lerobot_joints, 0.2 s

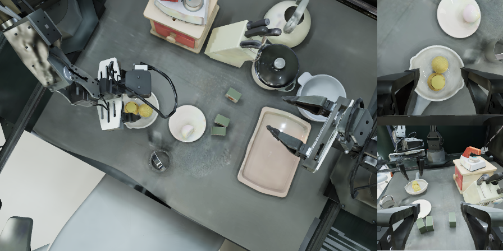R joints 0 -34 68 7 -15 0, 5 -135 195, 3 94 -35, 99 -6 -9, 60. L joints -31 -7 43 30 40 -86, -108 161 88, 12 -42 -90, -84 -53 14, 60. Camera -123 10 725, 4 2 -100, 46 -89 0
{"right_j1.pos": -0.4, "right_j2.pos": -34.3, "right_j3.pos": 68.1, "right_j4.pos": 6.8, "right_j5.pos": -15.0, "right_j6.pos": 0.2, "right_grip.pos": 100, "left_j1.pos": -30.7, "left_j2.pos": -7.3, "left_j3.pos": 43.3, "left_j4.pos": 29.7, "left_j5.pos": 39.6, "left_j6.pos": -85.9, "left_grip.pos": 100}

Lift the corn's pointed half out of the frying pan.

{"right_j1.pos": -0.4, "right_j2.pos": -34.3, "right_j3.pos": 68.1, "right_j4.pos": 6.8, "right_j5.pos": -15.0, "right_j6.pos": 0.2, "right_grip.pos": 100, "left_j1.pos": -30.6, "left_j2.pos": -6.6, "left_j3.pos": 43.4, "left_j4.pos": 29.5, "left_j5.pos": 39.0, "left_j6.pos": -85.5, "left_grip.pos": 77}
